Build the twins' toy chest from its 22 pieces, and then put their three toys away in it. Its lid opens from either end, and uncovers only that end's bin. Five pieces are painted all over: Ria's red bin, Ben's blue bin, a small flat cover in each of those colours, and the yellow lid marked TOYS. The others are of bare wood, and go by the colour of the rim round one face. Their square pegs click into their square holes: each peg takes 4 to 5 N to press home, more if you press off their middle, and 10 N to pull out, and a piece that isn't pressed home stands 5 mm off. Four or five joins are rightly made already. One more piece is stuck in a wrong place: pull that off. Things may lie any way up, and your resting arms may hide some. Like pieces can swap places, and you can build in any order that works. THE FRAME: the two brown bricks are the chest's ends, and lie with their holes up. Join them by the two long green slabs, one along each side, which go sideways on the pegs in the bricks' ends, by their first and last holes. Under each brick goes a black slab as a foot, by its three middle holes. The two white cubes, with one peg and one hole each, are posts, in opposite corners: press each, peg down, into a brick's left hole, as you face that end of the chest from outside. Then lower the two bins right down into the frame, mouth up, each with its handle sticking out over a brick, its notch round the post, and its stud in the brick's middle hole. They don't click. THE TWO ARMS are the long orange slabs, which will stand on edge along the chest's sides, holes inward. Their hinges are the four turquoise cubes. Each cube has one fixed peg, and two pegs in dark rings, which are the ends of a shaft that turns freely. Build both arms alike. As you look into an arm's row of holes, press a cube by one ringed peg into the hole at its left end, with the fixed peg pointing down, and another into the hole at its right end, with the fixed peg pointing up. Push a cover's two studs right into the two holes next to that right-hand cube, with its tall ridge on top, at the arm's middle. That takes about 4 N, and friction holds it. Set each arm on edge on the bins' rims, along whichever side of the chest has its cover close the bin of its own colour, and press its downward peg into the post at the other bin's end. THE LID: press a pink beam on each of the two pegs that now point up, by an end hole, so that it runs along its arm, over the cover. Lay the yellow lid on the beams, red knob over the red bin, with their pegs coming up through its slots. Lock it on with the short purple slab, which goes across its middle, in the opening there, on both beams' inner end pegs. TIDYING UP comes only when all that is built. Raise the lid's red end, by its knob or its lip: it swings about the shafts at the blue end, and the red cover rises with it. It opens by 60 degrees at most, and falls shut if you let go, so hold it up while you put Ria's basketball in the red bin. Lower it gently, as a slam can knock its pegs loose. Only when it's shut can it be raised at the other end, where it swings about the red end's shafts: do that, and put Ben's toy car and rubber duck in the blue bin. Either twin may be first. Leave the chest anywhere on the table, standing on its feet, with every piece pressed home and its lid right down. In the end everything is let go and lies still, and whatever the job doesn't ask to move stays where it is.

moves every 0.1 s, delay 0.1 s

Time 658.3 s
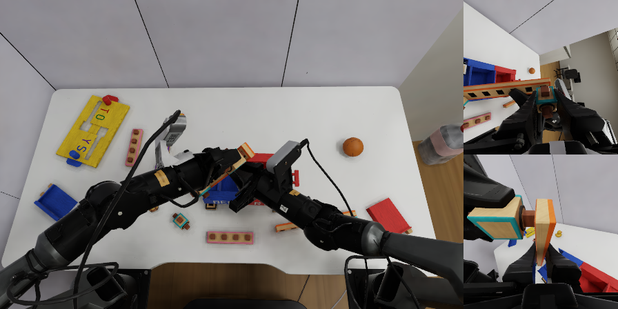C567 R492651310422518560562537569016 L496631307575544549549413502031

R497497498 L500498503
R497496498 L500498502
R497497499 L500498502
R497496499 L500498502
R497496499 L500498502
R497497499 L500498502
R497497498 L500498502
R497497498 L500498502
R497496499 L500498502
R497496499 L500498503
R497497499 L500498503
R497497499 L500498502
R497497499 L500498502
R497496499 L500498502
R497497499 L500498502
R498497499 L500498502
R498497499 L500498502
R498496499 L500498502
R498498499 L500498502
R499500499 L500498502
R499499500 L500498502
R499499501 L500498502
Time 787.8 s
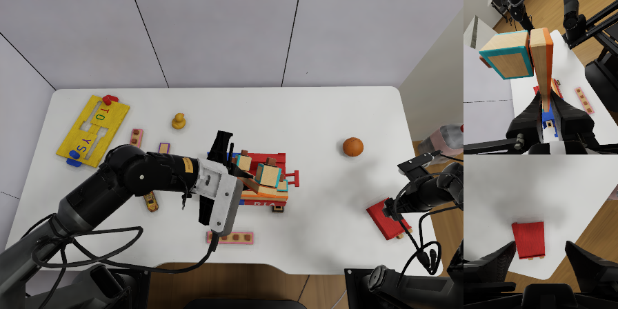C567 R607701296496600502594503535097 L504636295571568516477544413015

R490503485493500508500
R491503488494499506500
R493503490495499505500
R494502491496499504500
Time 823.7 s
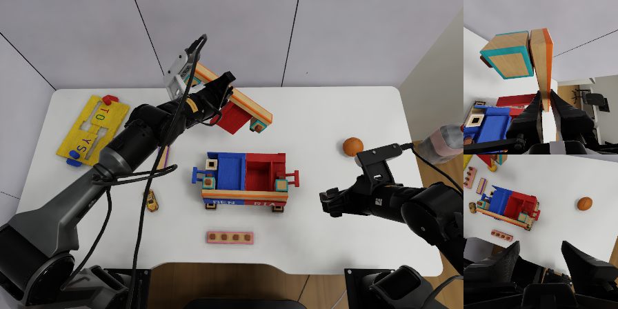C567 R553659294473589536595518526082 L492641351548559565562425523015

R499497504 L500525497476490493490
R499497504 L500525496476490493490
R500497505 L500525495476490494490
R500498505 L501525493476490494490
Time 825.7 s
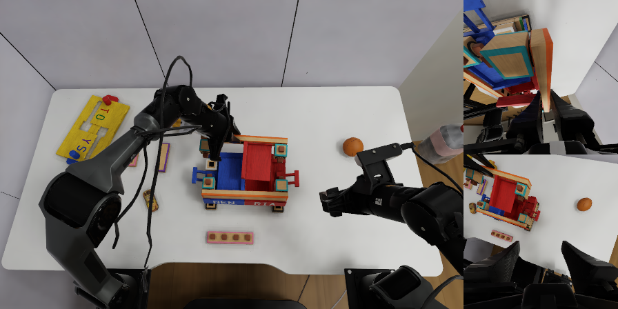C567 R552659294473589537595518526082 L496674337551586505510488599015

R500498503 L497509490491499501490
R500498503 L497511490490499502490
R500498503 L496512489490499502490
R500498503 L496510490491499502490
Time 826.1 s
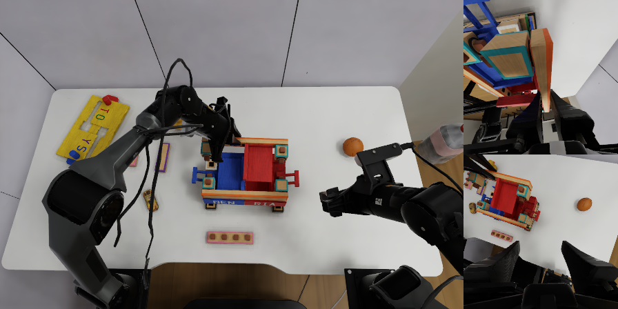C567 R552659294473589537595518526082 L496676336551586502508494599015

R500498503 L496506491493499502490
R500498503 L496504492494500502490
R500498503 L496504492495500502490
R499498503 L496504492495501502490
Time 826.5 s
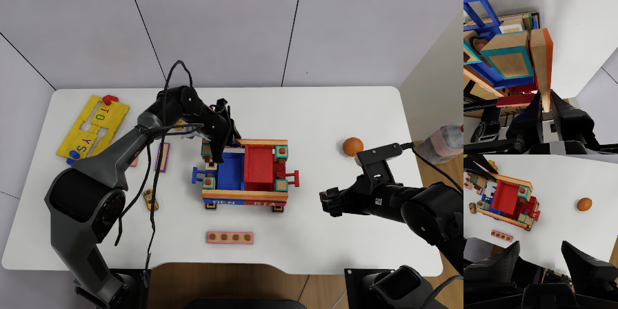C567 R552659294473589537595518526082 L497677335551586500507496600015

R499498503 L496504492495501502490
R500498503 L496504492495501502490
R500498502 L496503492495501502490
R500499502 L496503492495501502490
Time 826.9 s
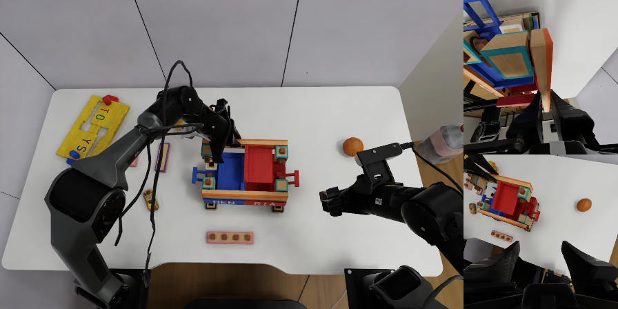C567 R552658294473589537595517527082 L496677335551586500507496600015

R500499502 L497503493496500501490
R500498502 L497502495497500501490
R500499502 L497502496
R500499502 L497502496
R500499502 L497502496
R500499502 L497502496
R500499502 L497502496
R500499502 L497502495
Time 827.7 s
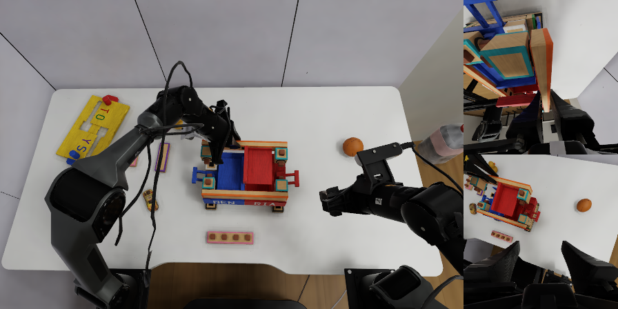C567 R552658295473589538595518527082 L496677335551586498507498600015

L497502495
L498502496
L498502496
L498502496
L498502496
L498502496
L498502496
L499501498
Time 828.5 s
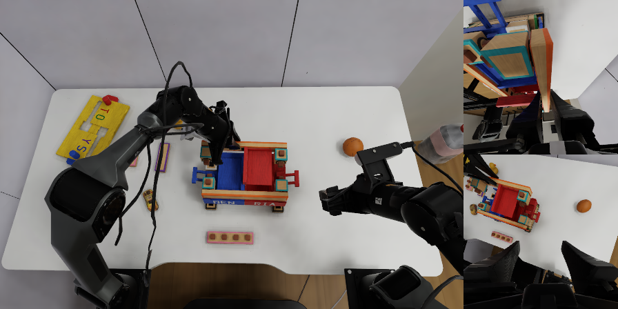C567 R552658295473588538595518527082 L496677334550586497507499600015

L499501499
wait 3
L502502498
L505503496501500501490
L504503497
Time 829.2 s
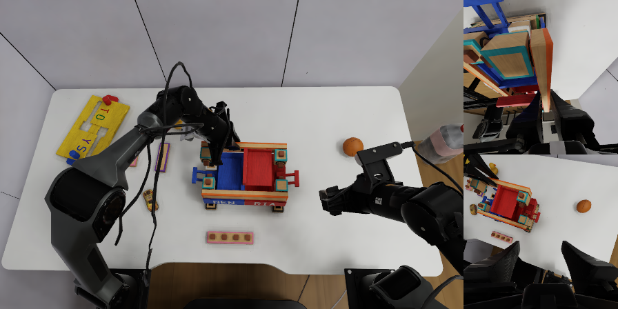C567 R552658295473588538595517527082 L496678333550586496507500600015

L503503498
L502505499
L502507500
L502510500
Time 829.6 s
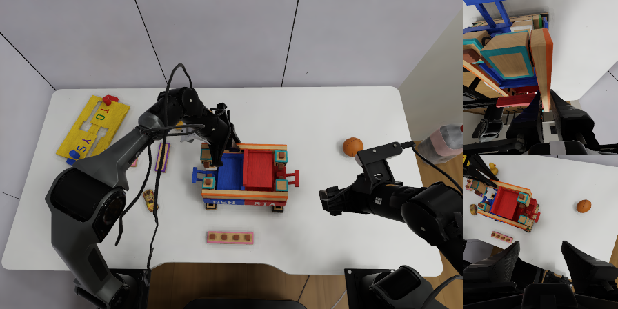C567 R552658295473588538595517527082 L496679333550587496506502600015

L502511500
L503511500
L503510500
L504509500
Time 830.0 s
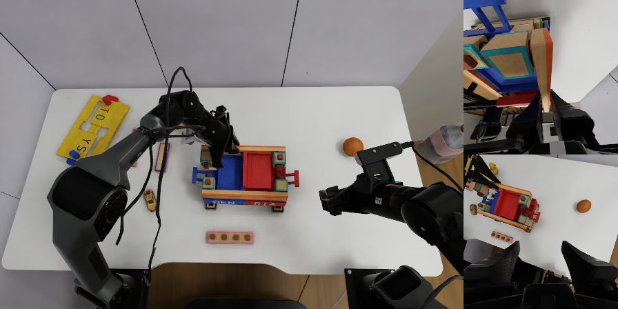C567 R552658295473588538595517527082 L495682333549587496506502600015

L504509500
L503508500
L502508500
L502506500
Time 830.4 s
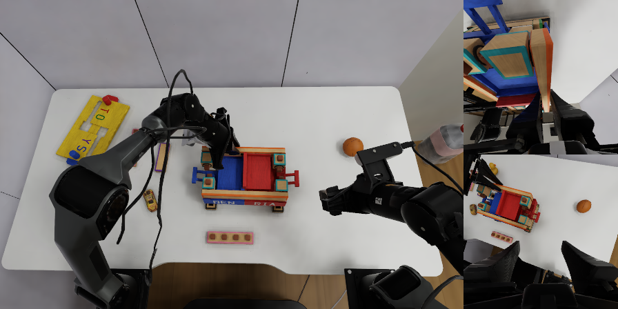C567 R552658295473588538595517527082 L496684333549587496506501600015

L501505500
L501505500
L501505500
L501505500
L501505500
L501505500
L501505500
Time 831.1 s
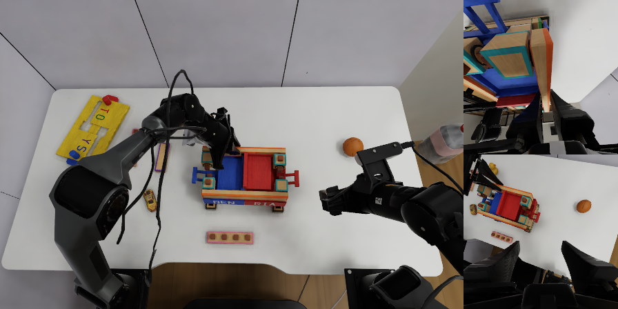C567 R552658295473588538595517527082 L496684333550587496506501600015

L500505500
L500504500
L500504500
L499502500
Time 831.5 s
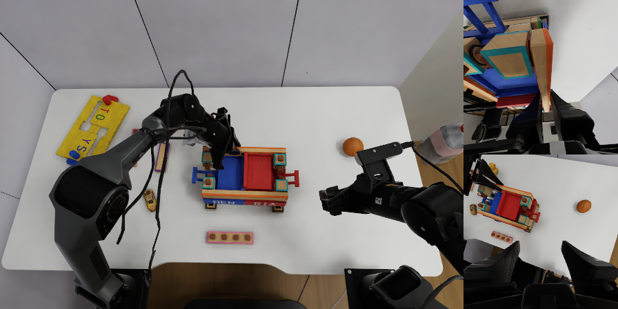C567 R552658295473588538595517527082 L496684333550586497507500600015

L499499500502500501490
L500499500
L501499500
L503500499
L504501499
L504503499
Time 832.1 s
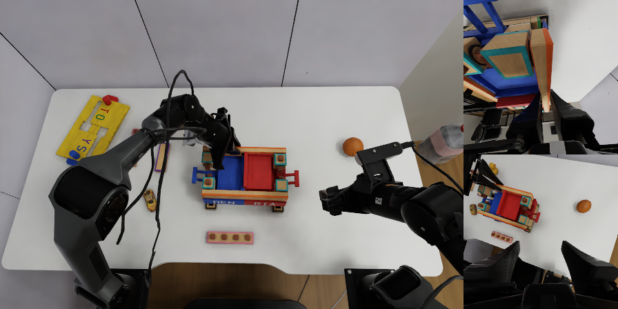C567 R552658295473588538595517527082 L496684333550587497506500600015

L503505499
L501503499
hold
L500497500
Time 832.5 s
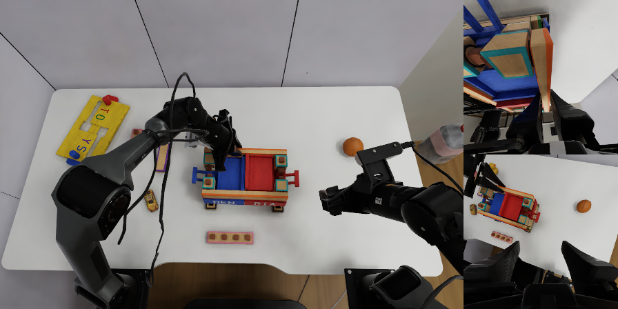C567 R552658295473588538595517527082 L497686333549587498506499600015

L500497499
L500498500
L500498500
L500497500
L500498499
L500498499
L500498500
L500498500
L500498500
L500497500
L500497499
L500498500
L500498500
L500498500
L500498500
L500498500
L500497500
L500498500
L500498500
L500497500
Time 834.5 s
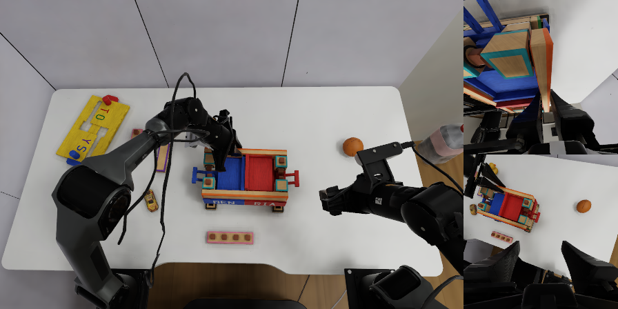C567 R552658295473588538595517527082 L497686333549587498507499600015

L500497500
L500497500
L498500501
L496503502
L496503502
L496502501
L497502501
L498502501
L498501501
L498501501
L498500501
L498499501
L498497500
L498495500
L498493501
L498491501
L500491502
L502491501
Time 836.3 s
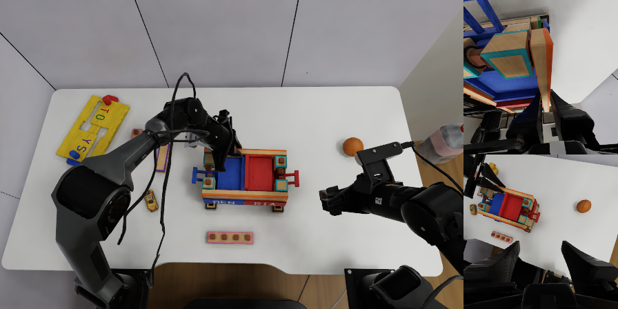C567 R552658295473588538595517527082 L497686333549587498507499600015

L503492501
L504494500
L504496500
L503498500
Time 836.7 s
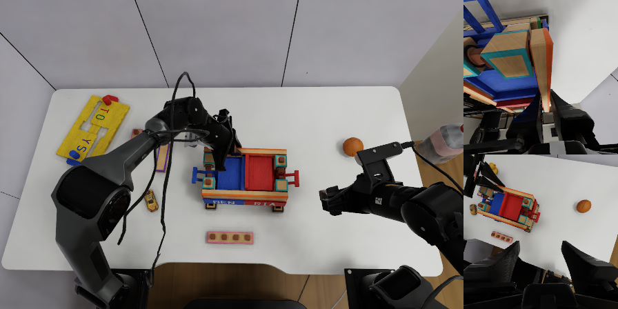C567 R552658295473588538595517527082 L497685333548587498507499600015

L502498501
L502498501
L502498500
L502498500
L502498500
L502498500
L502498500
L501498500
L501498500
L501498500
L501498500
L501498501
hold
hold
L501498501
hold
hold
hold
L501500500
L501501500
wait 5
L500502500
L500503500
L500503500
L500504500
L499504500
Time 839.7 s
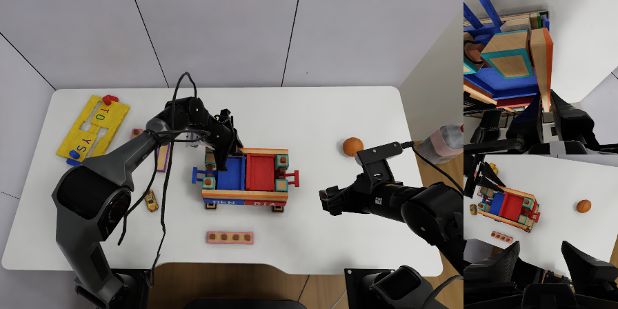C567 R552658295473588538595517527082 L498685333549587498507498600015

L499505500
L499506499
L499507499
L499508499
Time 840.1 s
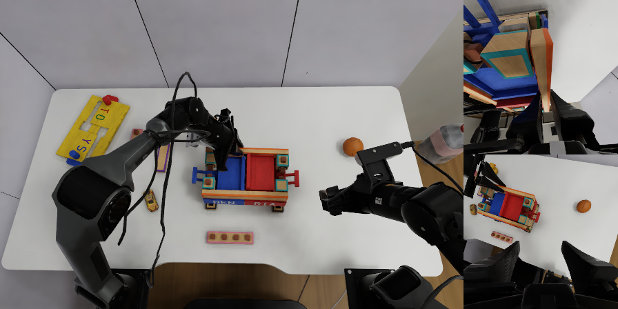C567 R552658295473588538595517527082 L498685333550587498507498600015

L499507499
L499506499
L498505498
L498505499
L498505499
L498505498
L498505498
L498505499
L498505499
L498505498
L498505498
L498505499
L498505499
L499505498
L498505498
L498505498
L498505499
L498505499
L498505498
L498505498
L498505499
L498505499
L498506498
L498505499
L498505498
L497505500
L495505502
L495505502
L495504502
L496504501
L497504500
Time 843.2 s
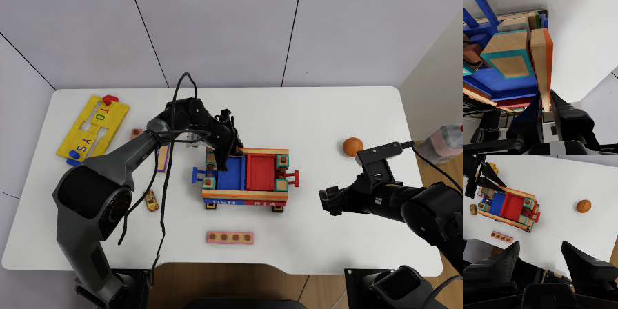C567 R552658295473588538595517527082 L498685333550587499507498600015

L497504500
L496503501
L496502501
L496501501
L497499501
L497497502
L497495502
L496494501
L495495501
L494497501
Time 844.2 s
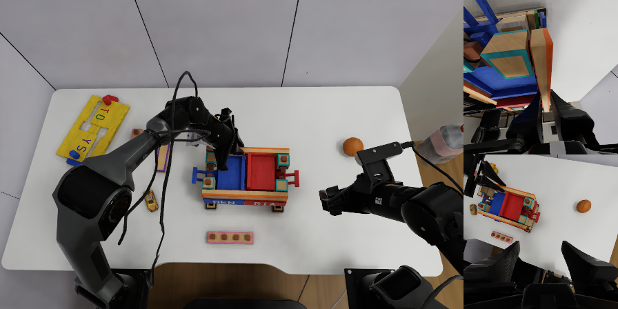C567 R552658295473588538595517527082 L498685333550587498507498600015

L496498500
L499499499
L498500499
L497501500
L497501499
L497501499
L497501498
L497501498
L497501499
L497500499
L497500499
L497500499
L497500499
L497500499
L497500499
L498500499
hold
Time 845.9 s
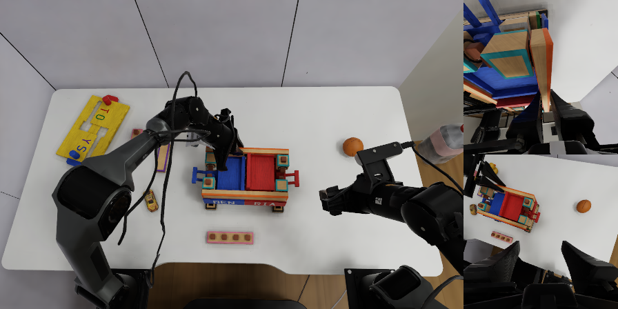C567 R552658295473588538595517527082 L498685333549587498507498600015

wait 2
L499501500
L499502500
L500503500
L500503500
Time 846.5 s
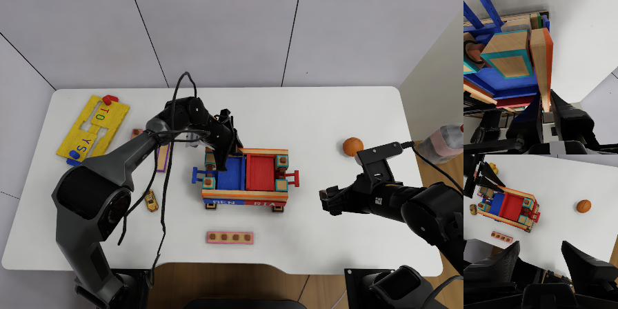C567 R552658295473588538595517527082 L498685332549587498507499600015

L500503500
L500503501
L501503502
L501503502
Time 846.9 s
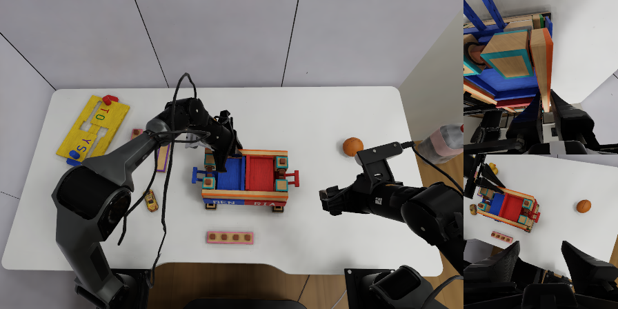C567 R552658295473588538595517527082 L497686332549587497507499600015

L501503502
L501504502
L501504502
L501505501
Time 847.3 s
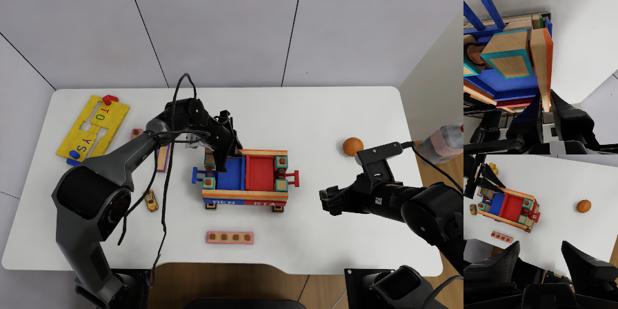C567 R552658295473588538595517527082 L497686332549587498506499600015

L501505501
L501505502
L501505501
L501505501
L501505501
L501505502
L501505502
L501504501
L501505501
L501504500
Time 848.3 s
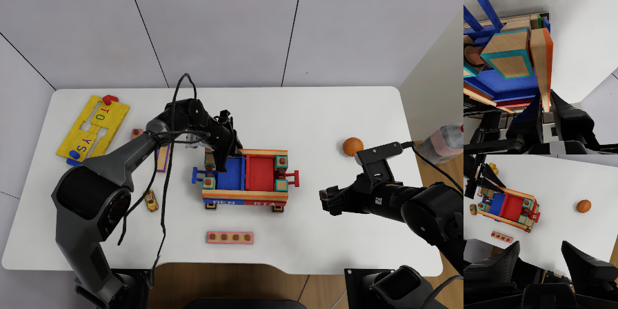C567 R552658295473588538595517527082 L497686332549587498507498600015

L501504500
L501504500
L501504500
L501504500
L500504500
L500504500
L499503500
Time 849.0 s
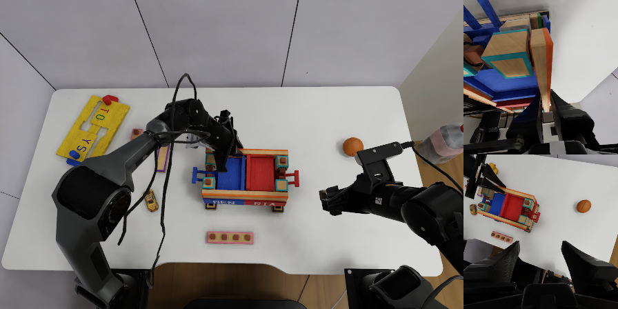C567 R552658295473588538595517527082 L498686333550587499506498600015

L499503500
L499503500
L499503500
L499503500
L499503500
L499503500
L499503500
L499503500
L495503501
L492503502
L493502502
L494502501
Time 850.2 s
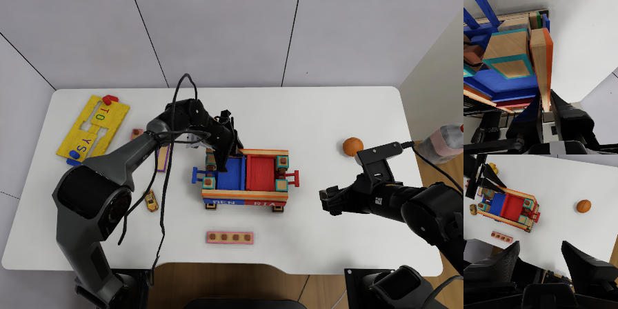C567 R552658295473588538595517527082 L498686333550587498507498600015

L494502501
L494502501
L494501501
L494501501
L495500501
L495499501
L495497501
L495495501
L495493501
L495490501
L499491501
